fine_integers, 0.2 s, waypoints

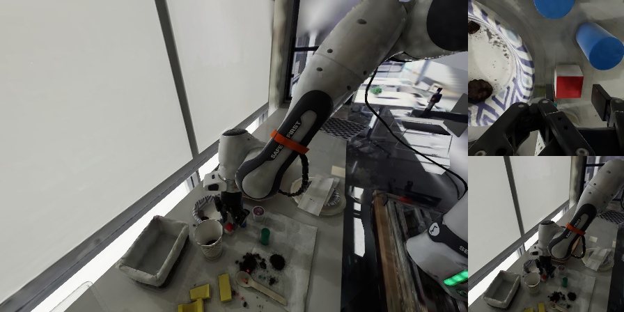R 580 184 51, 2 17 -98, -99 13 1, 46. Camera 362 467 579, 45 -70 -56, -86 -51 -6
58007,18405,5092,-19895,22572,1802,4620

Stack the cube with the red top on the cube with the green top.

57706,18334,5077,-19941,22547,1748,4611
